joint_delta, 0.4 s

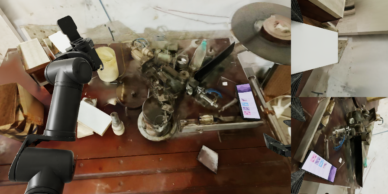R joints 7 -11 -44 -131 26 49 87, 381 -434 125, 75 31 -58, 41 -91 4, 95. L joints -59 7 -16 -57 44 36 58, 773 311 178, 71 51 -49, 59 -81 1, 92. Camera 171 28 743, 50 -3 -86, -7 -100 0

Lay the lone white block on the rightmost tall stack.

L420500473639489451452459
